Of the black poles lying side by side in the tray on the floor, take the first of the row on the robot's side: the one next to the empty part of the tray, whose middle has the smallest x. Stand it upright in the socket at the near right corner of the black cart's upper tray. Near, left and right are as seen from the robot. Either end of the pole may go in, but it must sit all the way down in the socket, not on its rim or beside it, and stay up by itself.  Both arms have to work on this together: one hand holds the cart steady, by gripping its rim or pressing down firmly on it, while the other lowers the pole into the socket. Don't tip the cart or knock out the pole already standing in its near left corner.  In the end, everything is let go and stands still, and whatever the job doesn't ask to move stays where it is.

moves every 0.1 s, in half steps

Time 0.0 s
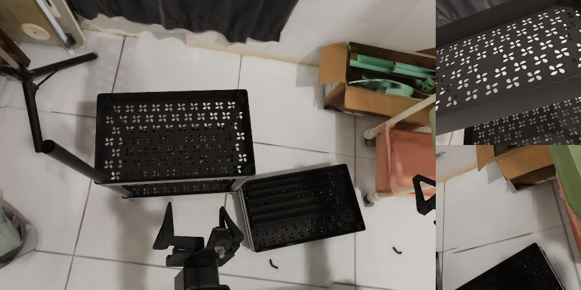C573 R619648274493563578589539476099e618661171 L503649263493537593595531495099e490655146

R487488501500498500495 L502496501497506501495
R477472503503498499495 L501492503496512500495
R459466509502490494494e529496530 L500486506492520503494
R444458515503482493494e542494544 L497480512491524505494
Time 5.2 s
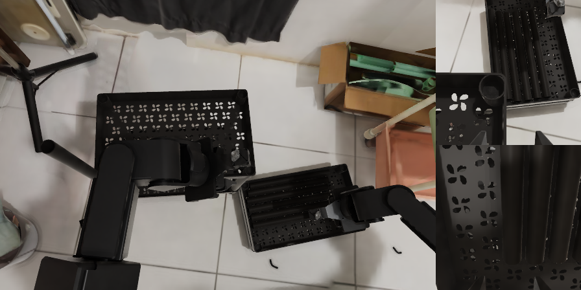C573 R595709265501600500483501598029e648630223 L521650277569572503506499400029e462606211

R496500500 L494494504
R496500500 L494494504
L494494504
L492494503
L492494503
L494494504
L497494503
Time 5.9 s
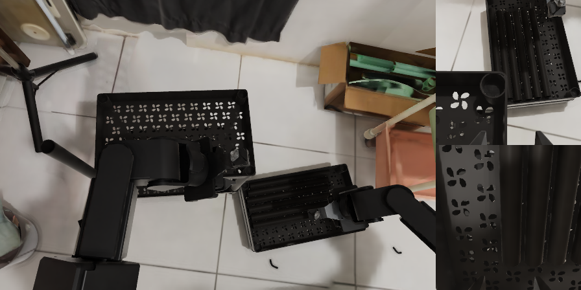C573 R594709265501600500482500598029e648630224 L520650277569573504507499400029e462606211

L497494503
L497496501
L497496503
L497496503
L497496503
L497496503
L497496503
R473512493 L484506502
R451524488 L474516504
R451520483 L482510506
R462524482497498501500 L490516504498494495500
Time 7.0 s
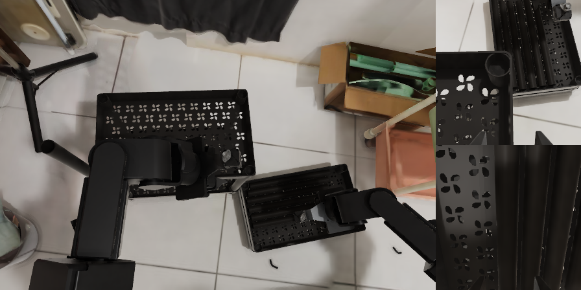C573 R586711264500600500482500598029e642632224 L516651278567574505506501400029e462606210

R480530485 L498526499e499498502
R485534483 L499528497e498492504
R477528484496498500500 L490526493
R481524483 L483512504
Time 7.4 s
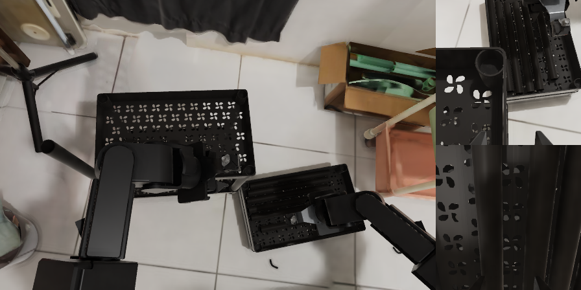C573 R581716263500600500481500598029e636633225 L517656277568573503505500400029e462606211

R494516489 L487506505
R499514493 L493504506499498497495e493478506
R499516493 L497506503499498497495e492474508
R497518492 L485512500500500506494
